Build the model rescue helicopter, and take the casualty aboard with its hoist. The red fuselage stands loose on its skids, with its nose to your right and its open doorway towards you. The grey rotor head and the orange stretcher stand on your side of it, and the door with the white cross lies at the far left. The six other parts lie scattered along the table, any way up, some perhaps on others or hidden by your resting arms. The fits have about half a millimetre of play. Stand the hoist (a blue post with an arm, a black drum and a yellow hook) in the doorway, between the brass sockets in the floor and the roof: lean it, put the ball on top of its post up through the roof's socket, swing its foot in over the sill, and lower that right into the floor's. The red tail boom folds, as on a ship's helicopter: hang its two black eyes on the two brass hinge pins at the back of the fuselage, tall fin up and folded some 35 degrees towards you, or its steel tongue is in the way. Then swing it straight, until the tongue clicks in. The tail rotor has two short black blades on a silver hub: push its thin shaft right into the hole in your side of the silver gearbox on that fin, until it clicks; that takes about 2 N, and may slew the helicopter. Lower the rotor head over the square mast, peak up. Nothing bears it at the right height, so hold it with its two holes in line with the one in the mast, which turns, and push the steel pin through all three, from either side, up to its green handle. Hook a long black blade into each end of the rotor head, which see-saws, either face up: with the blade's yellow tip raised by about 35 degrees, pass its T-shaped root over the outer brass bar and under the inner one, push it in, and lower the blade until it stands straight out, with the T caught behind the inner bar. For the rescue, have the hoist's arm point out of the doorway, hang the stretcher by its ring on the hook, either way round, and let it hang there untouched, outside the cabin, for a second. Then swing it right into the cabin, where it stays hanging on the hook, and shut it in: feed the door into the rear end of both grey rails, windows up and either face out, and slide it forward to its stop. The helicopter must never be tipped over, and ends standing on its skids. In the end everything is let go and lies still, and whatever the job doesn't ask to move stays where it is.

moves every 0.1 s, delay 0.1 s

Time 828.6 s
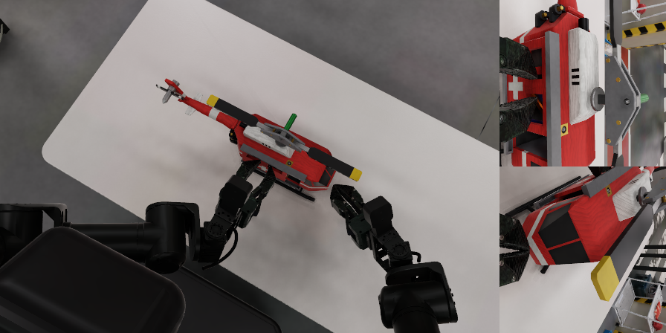C575 R550781313463557574589499545000e557685206 L511773323545549574585500448023e400710270

L514501493500507500500
L512501494500505501500
L508502495e506498508
L508501496e506498508
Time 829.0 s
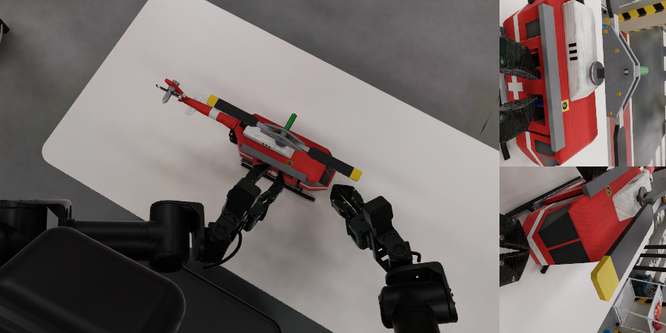C575 R550781313463557574589499545000e557685206 L516773320550550571582501442023e402710272

L506500498
L505500498
L503500498
L502500498
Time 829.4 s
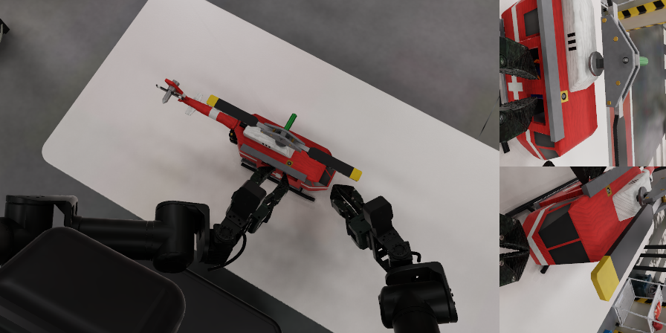C575 R550781313463557574589499545000e557685206 L517773320550550571581501442023e404710273

R502500499 L500500497
R503500498 L498500497
R509497493499500500514 L494496491e492499506
R515495488499500500508 L489493486e487498505
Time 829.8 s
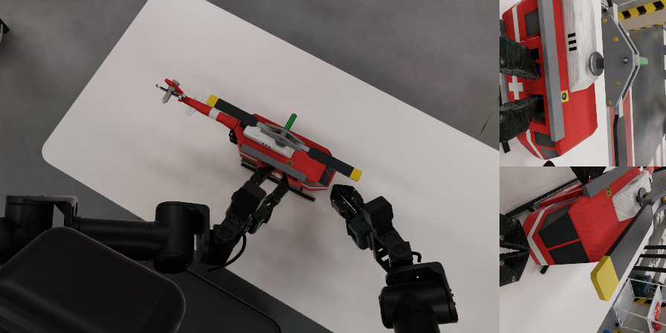C575 R550781312462557573589500546001e558684206 L516773319549550571582501442023e402710274

R519494485500501500518 L491491486
R517494487500501499513 L492493487
R513497487499500499510 L493495488
R511497490499500499505 L494496490
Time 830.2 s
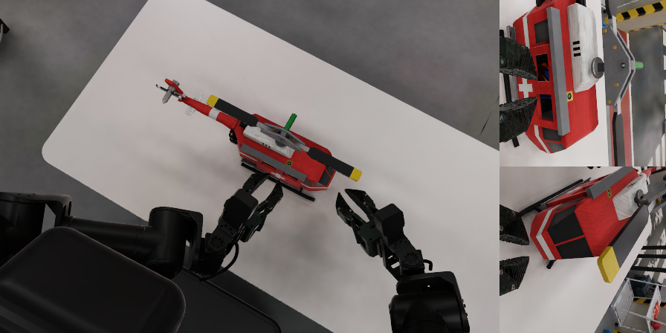C575 R554778308462557573589500546018e560682203 L513769314550550571581501442023e399709274

R510497491 L495497492
R508498493 L496498495
R509499493499501500506 L496498495
R508498493500501500506 L496497494
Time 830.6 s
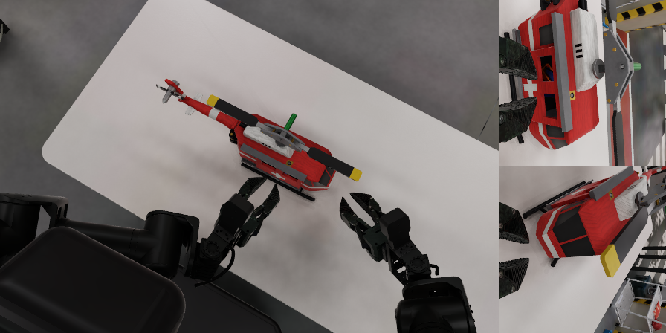C575 R556777306462557573589500546020e561680201 L511768312550550571581501442023e396709274

R509498493500501499505 L496497493
R508499493 L497498495
R507500496 L498500497
R506501497 L499501498
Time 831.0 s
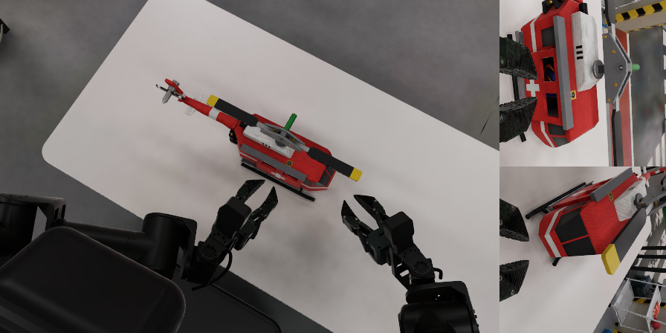C575 R557776304462557573589500546024e562680199 L510767310550550571581501442023e395709274

R505501498
R505501498
R505501498
R506502498
R504501498
R502501499
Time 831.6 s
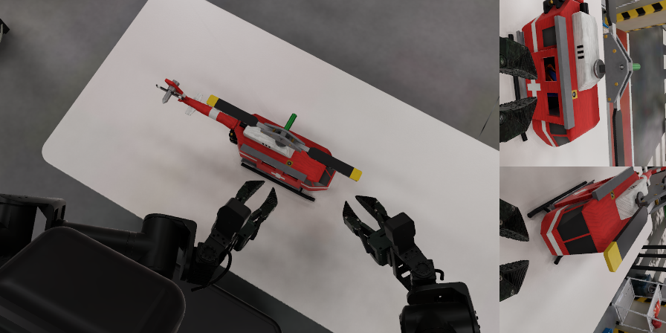C575 R558776304463557573589499546024e562679199 L510767310550550571581501442023e395709274

hold
hold
hold
hold
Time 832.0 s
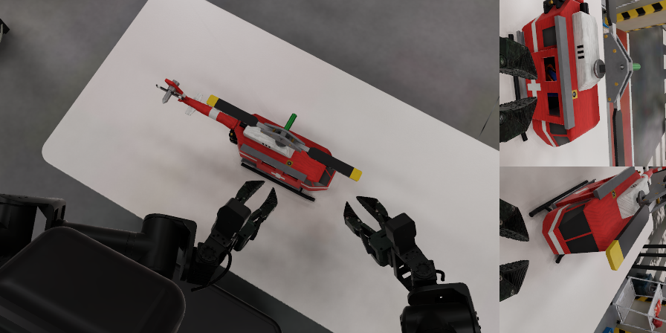C575 R558776304463557573589499545024e562679199 L510767310550550571581501442023e395709274

hold
hold
hold
hold
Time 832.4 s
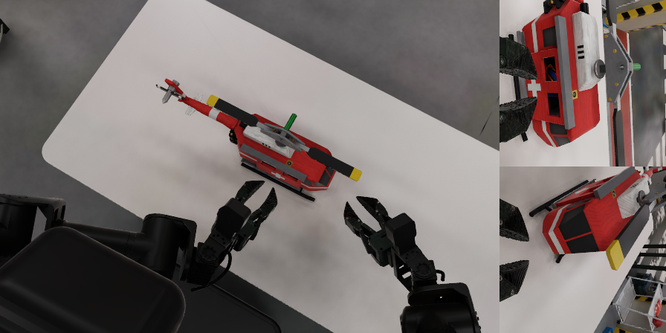C575 R558776304463557573589499545024e562679199 L510767310550550571581501442023e395709274

hold
hold
hold
hold
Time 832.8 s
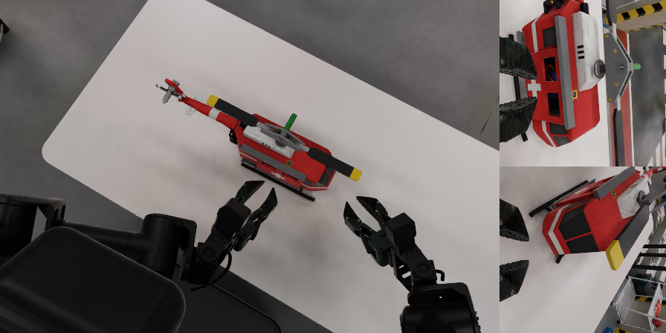C575 R558776304463557573589499545024e562679199 L510767310550550571581501442023e395709274

hold
hold
hold
hold
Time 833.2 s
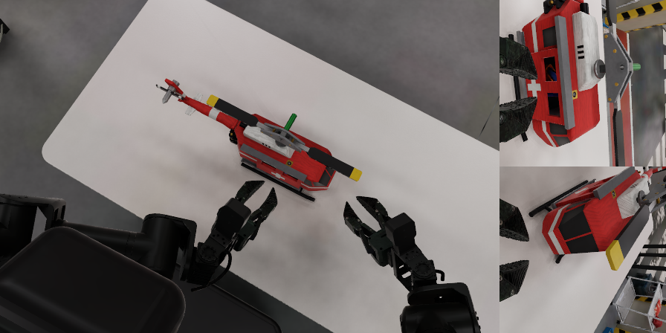C575 R558776304463557573589499545024e562679199 L510767310550550571581501442023e395709274

done
